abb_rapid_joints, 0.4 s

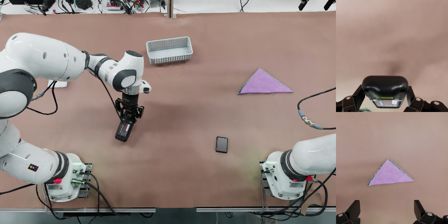R joints -1 1 0 -90 -1 86 3, 538 -532 454, -10 -3 -99, -3 -100 3, 88. L joints -24 17 -22 -133 -7 119 -20, 229 228 74, -51 19 -84, -35 -94 0, 70. Camera -98 28 1036, 35 0 -94, -1 -100 0
T_ROB_R: MoveAbsJ [-0.6,1.3,0.3,-90.0,-1.1,86.3,3.3], vmax, fine, tool0;
T_ROB_R: g_MoveTo 88.0;
T_ROB_L: MoveAbsJ [-23.6,16.6,-21.7,-133.1,-7.0,118.7,-20.2], vmax, fine, tool0;
T_ROB_L: g_MoveTo 69.7;

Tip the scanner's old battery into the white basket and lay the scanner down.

T_ROB_L: MoveAbsJ [-25.7,15.2,-22.5,-124.9,-0.9,116.6,-19.5], vmax, fine, tool0;
T_ROB_L: g_MoveTo 29.5;
